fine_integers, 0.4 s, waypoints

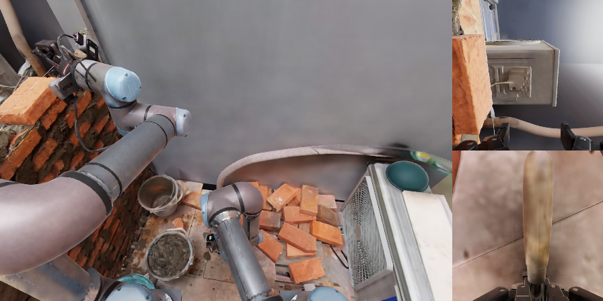R 388 41 25, -3 -7 -100, -83 56 -1, 15. L 559 521 1140, 44 90 -3, 1 3 100, 65. Camera -57 -14 1493, 63 3 -78, 1 -100 -3
38765,4082,2533,14536,-27204,718,1454,55872,52101,113983,4509,20010,19410,6456

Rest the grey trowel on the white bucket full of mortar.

38667,4216,5080,14528,-27177,695,47,55870,52085,113978,4537,20057,19416,6447
